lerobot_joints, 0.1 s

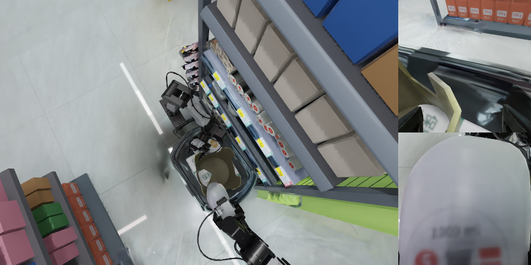R joints 107 64 93 -82 9 8, -41 -174 340, -2 62 -79, 100 8 4, 71. L joints -64 97 43 -29 64 88, -18 101 74, -78 -45 -44, -46 89 -10, 66. Camera -72 -36 1316, 11 18 -98, 86 -51 0
{"right_j1.pos": 106.8, "right_j2.pos": 64.1, "right_j3.pos": 93.4, "right_j4.pos": -82.3, "right_j5.pos": 9.3, "right_j6.pos": 8.2, "right_grip.pos": 73, "left_j1.pos": -63.8, "left_j2.pos": 96.8, "left_j3.pos": 43.2, "left_j4.pos": -29.0, "left_j5.pos": 63.8, "left_j6.pos": 88.0, "left_grip.pos": 67}

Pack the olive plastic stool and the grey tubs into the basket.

{"right_j1.pos": 96.5, "right_j2.pos": 68.1, "right_j3.pos": 89.9, "right_j4.pos": -73.1, "right_j5.pos": 5.6, "right_j6.pos": -0.1, "right_grip.pos": 33, "left_j1.pos": -59.9, "left_j2.pos": 86.1, "left_j3.pos": 41.2, "left_j4.pos": -38.2, "left_j5.pos": 65.8, "left_j6.pos": 93.3, "left_grip.pos": 68}
